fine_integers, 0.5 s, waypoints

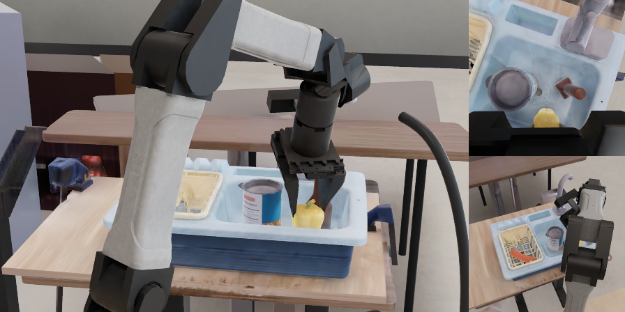R 332 -194 96, 35 14 -93, 34 -94 -1, 40. Camera -678 -242 540, 93 15 -34, 16 -99 0
33165,-19423,9575,-29652,-5239,-5690,4013

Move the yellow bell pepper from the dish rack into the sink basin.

33336,-19534,8617,-29705,-5279,-5899,3550
